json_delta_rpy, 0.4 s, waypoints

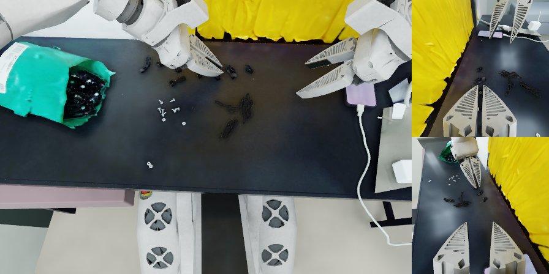R 554 -196 70, 19 46 -87, 92 -38 0, 69. L 617 -1 25, 5 -61 -79, -100 -8 0, 10. Camera 236 29 549, 37 0 -93, -3 -100 -1

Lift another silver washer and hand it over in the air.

{"right": {"position": {"x": -0.1, "y": -0.1, "z": -0.1}}, "left": {"position": {"x": -3.4, "y": 5.4, "z": 13.1}, "rotation": {"roll": 0.2, "pitch": 0.0, "yaw": -0.3}, "grip": 0.10}}
